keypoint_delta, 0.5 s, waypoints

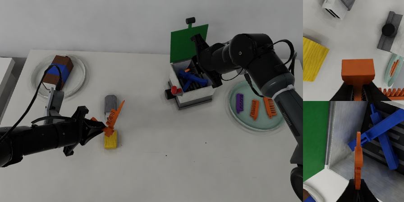R 115 543 426, -40 85 34, 42 50 -76, 4. L -140 584 260, 66 61 44, 40 -78 48, 11. Camera 688, 0 86 51, 100 0 0

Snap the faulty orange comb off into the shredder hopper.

R507503508510497513505494520 L500501500495508494504490505
